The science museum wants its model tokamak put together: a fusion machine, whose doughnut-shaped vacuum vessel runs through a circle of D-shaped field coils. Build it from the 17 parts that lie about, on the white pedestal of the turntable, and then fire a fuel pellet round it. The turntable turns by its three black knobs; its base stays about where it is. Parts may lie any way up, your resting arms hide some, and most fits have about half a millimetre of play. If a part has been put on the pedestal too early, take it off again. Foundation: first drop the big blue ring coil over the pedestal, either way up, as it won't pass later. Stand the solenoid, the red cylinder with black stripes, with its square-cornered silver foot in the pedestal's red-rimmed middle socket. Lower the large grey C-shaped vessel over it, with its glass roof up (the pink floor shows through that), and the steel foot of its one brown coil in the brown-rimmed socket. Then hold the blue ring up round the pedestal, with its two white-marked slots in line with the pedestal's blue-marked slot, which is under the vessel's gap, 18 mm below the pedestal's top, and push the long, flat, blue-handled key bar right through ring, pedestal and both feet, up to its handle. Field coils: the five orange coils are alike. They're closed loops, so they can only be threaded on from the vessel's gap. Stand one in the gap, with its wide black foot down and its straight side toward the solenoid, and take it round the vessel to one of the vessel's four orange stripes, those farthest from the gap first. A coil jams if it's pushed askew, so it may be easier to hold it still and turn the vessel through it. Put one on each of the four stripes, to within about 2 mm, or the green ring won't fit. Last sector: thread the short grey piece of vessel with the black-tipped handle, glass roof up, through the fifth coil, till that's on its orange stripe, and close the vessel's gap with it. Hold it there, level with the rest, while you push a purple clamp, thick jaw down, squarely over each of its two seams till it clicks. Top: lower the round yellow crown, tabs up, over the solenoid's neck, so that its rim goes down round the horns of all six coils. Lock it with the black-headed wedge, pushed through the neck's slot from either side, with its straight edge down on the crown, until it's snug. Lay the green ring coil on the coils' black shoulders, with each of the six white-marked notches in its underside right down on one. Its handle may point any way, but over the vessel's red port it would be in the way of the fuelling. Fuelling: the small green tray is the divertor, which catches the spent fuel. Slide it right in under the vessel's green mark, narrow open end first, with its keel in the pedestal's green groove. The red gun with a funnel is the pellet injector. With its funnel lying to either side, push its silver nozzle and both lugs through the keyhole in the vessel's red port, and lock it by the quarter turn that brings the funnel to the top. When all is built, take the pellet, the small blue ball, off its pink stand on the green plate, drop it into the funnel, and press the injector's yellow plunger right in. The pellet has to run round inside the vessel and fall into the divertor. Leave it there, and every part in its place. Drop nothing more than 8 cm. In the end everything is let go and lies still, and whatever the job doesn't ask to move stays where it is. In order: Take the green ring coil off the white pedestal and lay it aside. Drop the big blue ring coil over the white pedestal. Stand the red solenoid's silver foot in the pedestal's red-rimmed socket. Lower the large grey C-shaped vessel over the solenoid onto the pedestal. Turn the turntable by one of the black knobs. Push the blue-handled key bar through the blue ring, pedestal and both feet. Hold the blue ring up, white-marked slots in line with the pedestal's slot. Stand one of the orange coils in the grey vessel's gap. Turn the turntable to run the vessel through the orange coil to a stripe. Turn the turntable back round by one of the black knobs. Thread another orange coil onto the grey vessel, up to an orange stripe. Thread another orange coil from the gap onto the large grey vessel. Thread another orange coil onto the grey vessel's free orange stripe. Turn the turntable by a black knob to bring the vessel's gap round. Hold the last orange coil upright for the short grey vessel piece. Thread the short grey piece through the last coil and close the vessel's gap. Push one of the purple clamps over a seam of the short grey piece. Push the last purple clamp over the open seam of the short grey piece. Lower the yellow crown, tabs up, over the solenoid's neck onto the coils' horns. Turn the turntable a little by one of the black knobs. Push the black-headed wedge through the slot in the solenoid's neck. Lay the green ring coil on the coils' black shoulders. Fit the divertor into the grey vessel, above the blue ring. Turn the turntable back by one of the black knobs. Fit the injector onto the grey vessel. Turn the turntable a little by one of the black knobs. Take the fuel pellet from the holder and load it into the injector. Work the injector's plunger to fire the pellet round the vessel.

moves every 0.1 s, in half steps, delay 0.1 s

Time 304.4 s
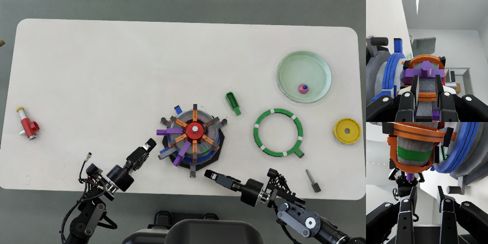C578 R519814279411523540473404493034e609760219 L476807302566500575498400501025e416775206

R567522517503492476486
R567520519503492474491
R569518519503494474500
R571516521503494476500e518470503
